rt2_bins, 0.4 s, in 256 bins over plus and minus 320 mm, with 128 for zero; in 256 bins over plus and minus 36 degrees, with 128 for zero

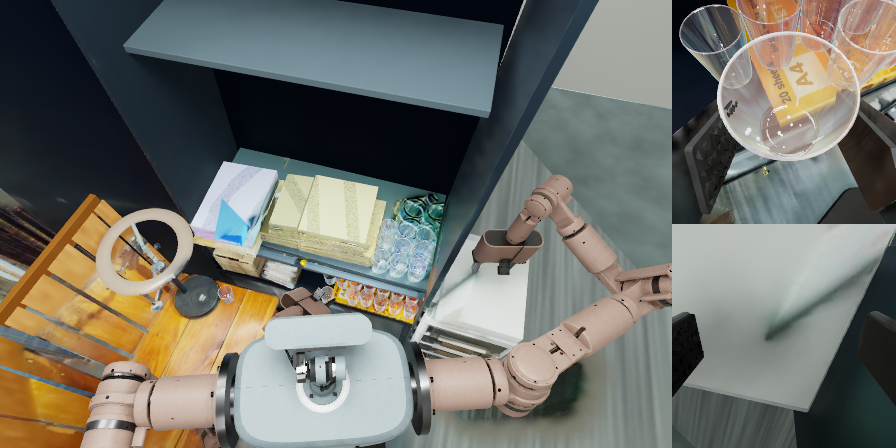R 346 -493 393, -1 2 -100, 6 100 2, 82. L 404 -11 95, 50 -50 -71, -70 -71 1, 48. Camera -127 -18 1483, 51 -3 -86, -6 -100 0

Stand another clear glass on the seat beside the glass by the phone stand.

0 128 128 128 128 128 128 1 126 130 131 127 127 138 124
